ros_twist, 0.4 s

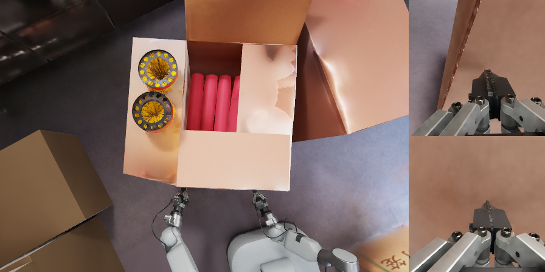R 469 30 395, 94 15 -30, 25 -91 32, 0. L 585 410 477, 76 -42 -49, -26 -90 36, 0. Camera 723 268 1794, 8 -2 -100, -24 -97 0

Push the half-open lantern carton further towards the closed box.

right_twist: {linear: {x: -0.001, y: -0.001, z: 0.000}, angular: {x: 0.00, y: 0.00, z: 0.00}}
right_gripper: {position: 0.000}
left_twist: {linear: {x: -0.001, y: 0.000, z: 0.000}, angular: {x: 0.00, y: 0.00, z: 0.00}}
left_gripper: {position: 0.000}
